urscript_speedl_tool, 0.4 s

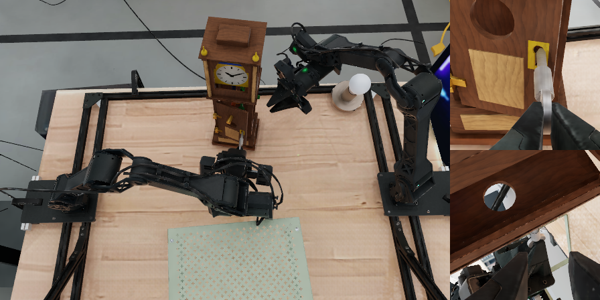R 99 842 508, -79 29 -54, 45 87 -19, 20. L 6 867 385, 16 37 91, 99 -1 -17, 4. Camera 1009, -3 91 41, 100 4 0

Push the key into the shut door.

speedl(in_tool([0.000, 0.000, 0.000, 0.00, 0.00, 0.00]), a=5) # right
rq_move(190) # right
speedl(in_tool([0.017, 0.002, 0.039, 0.00, 0.00, 0.00]), a=5) # left
rq_move(255) # left
